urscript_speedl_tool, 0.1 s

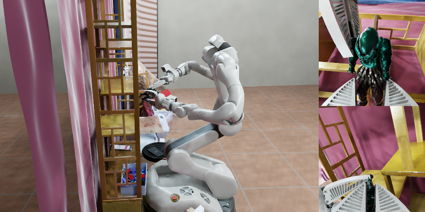R -50 540 1845, -71 25 -66, -59 29 75, 14. L -88 580 1794, -70 -6 71, 1 100 9, 52. Camera 1172, 0 34 94, 100 0 0

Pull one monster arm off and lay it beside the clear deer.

speedl(in_tool([0.066, 0.002, -0.014, 0.00, 0.00, 0.00]), a=5) # right
rq_move(255) # right
speedl(in_tool([0.000, 0.000, 0.000, 0.00, 0.00, 0.00]), a=5) # left
rq_move(233) # left
